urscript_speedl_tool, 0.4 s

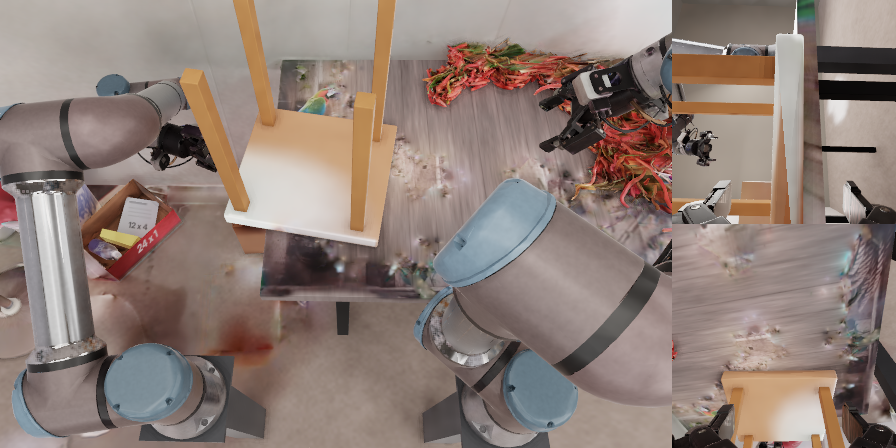R 358 681 535, -55 83 11, -20 0 -98, 88. L -281 966 676, 93 0 -36, 0 100 0, 88. Camera 984, -1 89 45, 100 1 0

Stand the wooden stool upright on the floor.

speedl(in_tool([0.017, -0.037, -0.116, 0.00, 0.00, 0.00]), a=5) # right
rq_move(0) # right
speedl(in_tool([0.000, 0.000, 0.000, 0.00, 0.00, 0.00]), a=5) # left
rq_move(0) # left
